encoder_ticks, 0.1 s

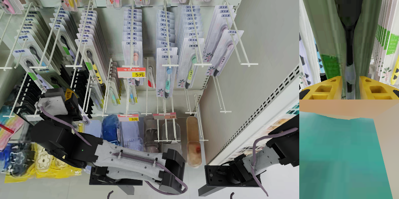R joints -65 91 94 -60 -47 -47, 270 -508 789, 83 -1 -56, -3 -100 -2, 94. L joints 78 31 34 -4 70 1, 185 361 817, 99 15 0, 15 -99 0, 18. Camera -151 80 1371, 49 2 -87, 1 -100 -2
1314,3080,3117,1363,1508,1509,94,2938,2400,2438,2001,2848,2055,18

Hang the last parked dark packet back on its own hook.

1314,3080,3117,1363,1508,1509,94,2902,2403,2444,1984,2787,2061,0
